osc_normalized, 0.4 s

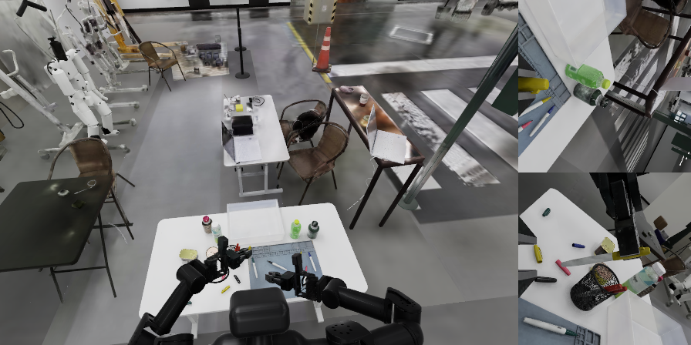R 362 -57 197, 40 82 -40, 59 -57 -58, 25. L 471 41 236, 52 -78 -36, -68 -63 38, 14. Camera -85 -9 1349, 70 -2 -71, -4 -100 -2

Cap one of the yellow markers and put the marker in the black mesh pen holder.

[0.000, -0.002, 0.001, 0.000, 0.000, 0.000, 0.52, 0.436, 0.439, 0.027, 0.244, -0.423, 0.068, 1.00]
